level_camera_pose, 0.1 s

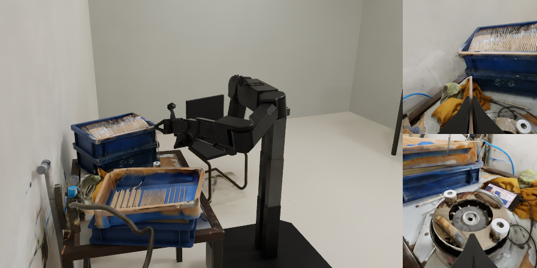R -134 769 1915, -53 26 -81, -84 -1 55, 0. L -208 608 1762, -89 19 42, 46 23 86, 3. Base. Camera 942, 0 34 94, 100 0 0
R467692729447526419416499555000 L448652690411519542546523586003 B500500500

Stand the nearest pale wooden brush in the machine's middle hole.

L447658693408512537539516591000
